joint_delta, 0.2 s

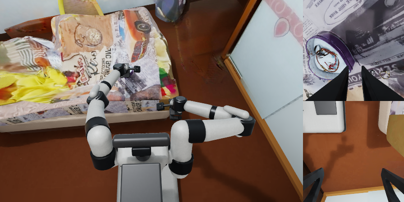R joints -53 73 -74 -142 -6 59 -58, 294 -180 118, -4 0 -100, 100 -2 -4, 89. L joints -56 10 -53 -46 -18 20 -56, 623 125 64, 23 -8 -97, -97 -3 -23, 20. Camera -156 -25 1171, 45 -2 -89, -3 -100 0

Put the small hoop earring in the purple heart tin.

R500500500500500500500501 L500496509523499486462499
